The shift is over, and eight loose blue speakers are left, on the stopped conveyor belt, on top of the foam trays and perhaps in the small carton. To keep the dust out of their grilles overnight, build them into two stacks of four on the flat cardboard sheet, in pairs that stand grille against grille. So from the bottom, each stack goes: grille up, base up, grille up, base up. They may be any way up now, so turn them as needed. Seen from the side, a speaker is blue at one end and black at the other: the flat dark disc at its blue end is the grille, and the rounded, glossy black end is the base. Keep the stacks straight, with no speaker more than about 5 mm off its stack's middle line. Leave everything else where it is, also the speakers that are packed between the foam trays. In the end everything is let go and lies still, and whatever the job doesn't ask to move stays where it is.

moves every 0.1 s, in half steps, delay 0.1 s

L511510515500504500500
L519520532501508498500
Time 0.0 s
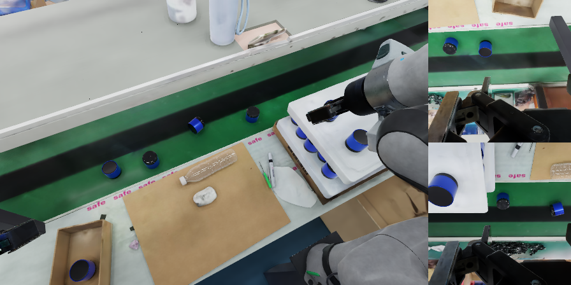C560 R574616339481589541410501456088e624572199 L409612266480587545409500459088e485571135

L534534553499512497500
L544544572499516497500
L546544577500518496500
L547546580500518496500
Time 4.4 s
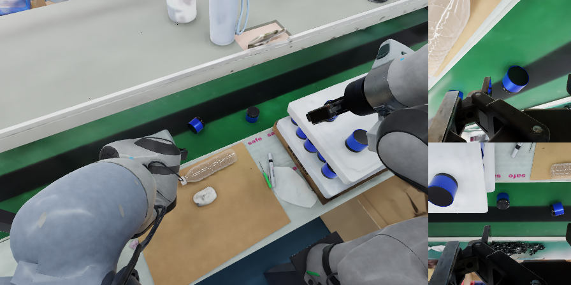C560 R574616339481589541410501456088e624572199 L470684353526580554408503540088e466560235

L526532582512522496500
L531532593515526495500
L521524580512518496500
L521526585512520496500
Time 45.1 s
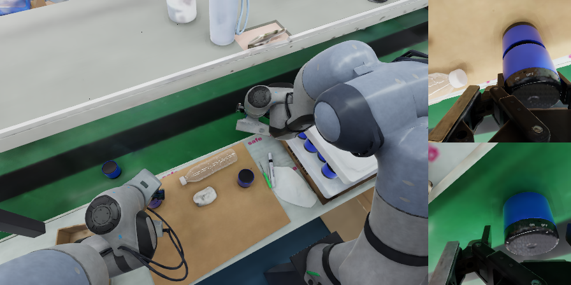C560 R551707408511587548403500523088e574571308 L450689310497591541400500493059e458549213

R498504504 L500518506
L501516507
L501514507
L501514507
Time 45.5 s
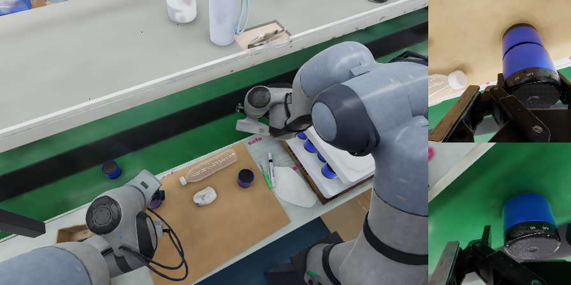C560 R550708408511587548403500523088e574572308 L450689310497591541400500493059e457549214

L501514507
L501514507
L501514507
L501512507
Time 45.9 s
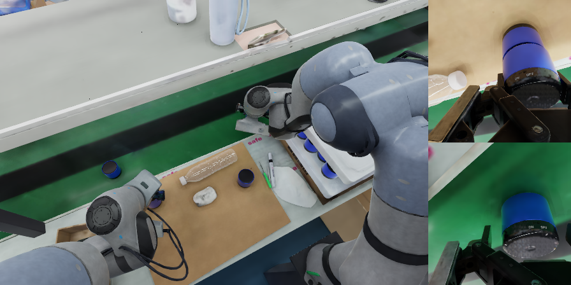C560 R550708408511587548403500523088e574572308 L450690310497591541400500493059e457549214

L501510509
L501504509
L500500511
L500498511
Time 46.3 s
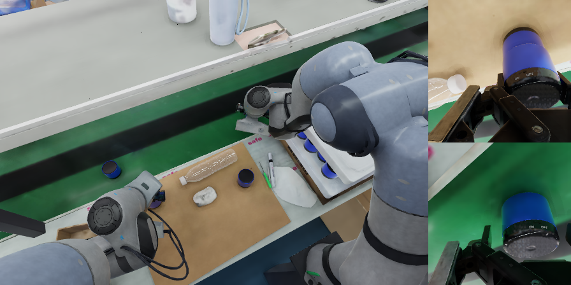C560 R550708408511587548403500523088e574572308 L450691309497591540400500493059e457550215

L500498511
L500498511
L501498509
L499500508
L500500506
L500500506
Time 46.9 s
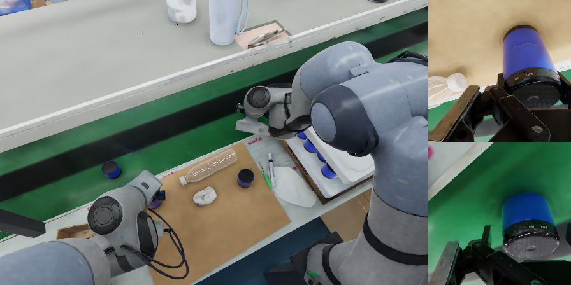C560 R550708408511587548403500523088e574572308 L450691310497591541400500493059e457550216

L500500506
L500500506
L500500504
L500500504
L500500504
L500500504
L500500504
L500500504
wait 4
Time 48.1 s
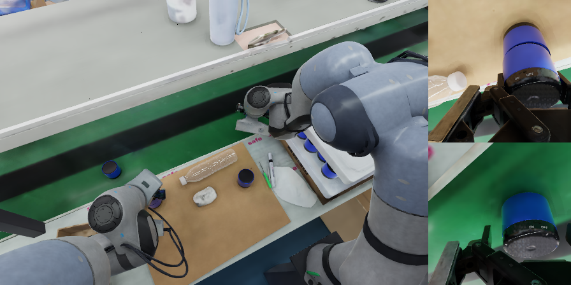C560 R550708408511587548403500523088e574572308 L450691311498591541400500494059e457550216

hold
R501500498500500500460 L499500497500500500529
R501500498500500500460 L499500497500500500529
R501500498500500500460 L499500497500500500529
